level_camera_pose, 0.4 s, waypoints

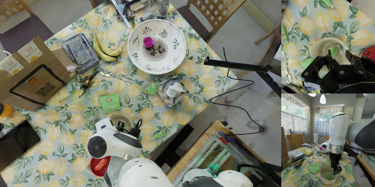R -100 962 -22, 13 99 10, -33 14 -93, 51. Camera 1060, 0 98 19, 100 0 0
R475740245513599510467514407051

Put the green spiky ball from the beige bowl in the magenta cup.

R473739250502600501452502413050
